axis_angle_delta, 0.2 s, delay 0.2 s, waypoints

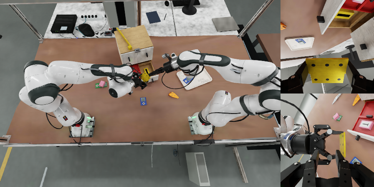R 263 -78 346, -6 84 -54, 56 -42 -71, 40. L 281 -29 262, 62 -57 -54, 76 61 23, 72. Camera -274 -8 1192, 41 1 -91, -1 -100 -2

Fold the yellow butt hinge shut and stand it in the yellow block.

right position: -0.1 3.4 -2.3; rotation: 0.98 0.17 -0.09 0.2; gripper: 4.0
left position: 0.1 -0.1 0.0; rotation: 0.10 0.30 0.95 0.7; gripper: 3.2
